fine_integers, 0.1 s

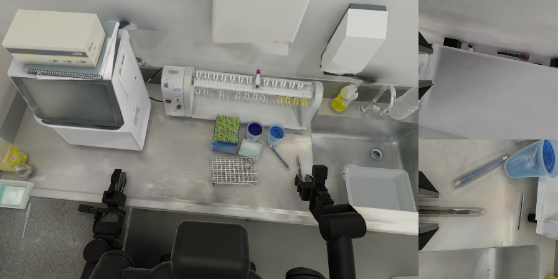R 430 -351 28, 70 9 -71, 13 -99 0, 32. L 368 373 63, 100 0 0, 0 18 98, 32. Camera 62 6 1159, 41 3 -91, 9 -100 1
43011,-35062,2797,-28578,-1851,-11707,3162,36847,37332,6250,10750,12844,10764,3153

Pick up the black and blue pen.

43070,-35032,2471,-28560,-1827,-11720,2983,36853,37334,6259,10753,12848,10766,3029
